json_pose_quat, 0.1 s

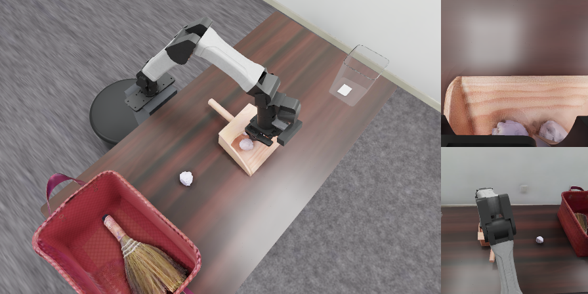R 417 115 27, 18 -1 -98, -1 -100 1, 51. Camera 676 -361 959, -30 34 -89, 74 67 1
{"arm": {"position": [0.417, 0.115, 0.027], "rotation": [0.007, 0.996, -0.002, 0.092], "gripper": 0.051}}

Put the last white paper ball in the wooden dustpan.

{"arm": {"position": [0.421, 0.114, 0.085], "rotation": [0.002, 0.992, 0.001, 0.123]}}
